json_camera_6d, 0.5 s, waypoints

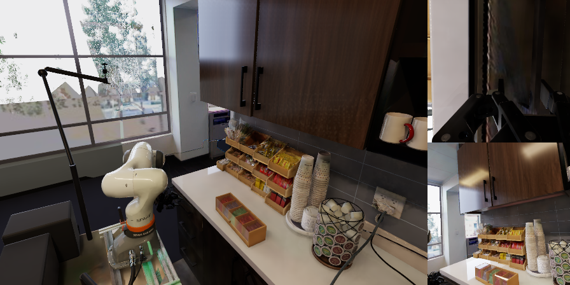R -254 446 1728, 87 25 41, -32 94 10, 49. Camera 929, 0 -93 -36
{"arm": {"position": [-0.254, 0.446, 1.728], "rotation": [0.363, 0.225, -0.904, -0.324, 0.940, 0.105], "gripper": 0.049}}

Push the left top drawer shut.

{"arm": {"position": [-0.240, 0.456, 1.739], "rotation": [0.357, 0.230, -0.905, -0.350, 0.932, 0.099], "gripper": 0.048}}
